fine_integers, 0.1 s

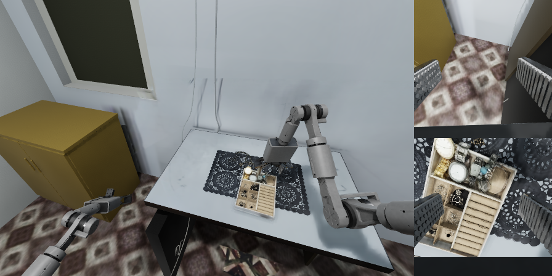R 587 -263 106, 18 1 -98, 1 -100 0, 81. L 596 424 -67, 74 -3 -68, -1 -100 3, 81. Base. Camera 55 1 683, 81 0 -59, 0 -100 -1
58742,-26285,10640,-31227,-162,-2894,8060,59619,42395,-6697,28487,42,12522,8060,0,0,0

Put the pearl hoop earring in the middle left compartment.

58747,-26281,10649,-31227,-170,-2900,8060,59626,42388,-6703,28480,25,12523,8060,998,-188,72
